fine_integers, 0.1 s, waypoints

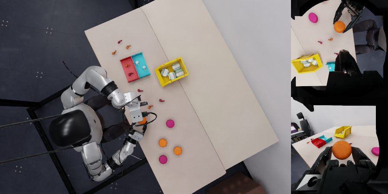R 253 -96 103, 75 64 -15, 61 -77 -19, 49. L 257 -20 202, -1 -21 -98, -98 17 -3, 0. Camera 290 -60 1077, 3 8 -100, 92 -40 0
25350,-9619,10303,-19675,-5156,-15685,4904,25670,-2028,20169,19224,-22951,2359,0

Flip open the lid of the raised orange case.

25391,-7296,11472,-17017,-6771,-15670,600,25662,-2065,20165,19174,-22939,2376,0
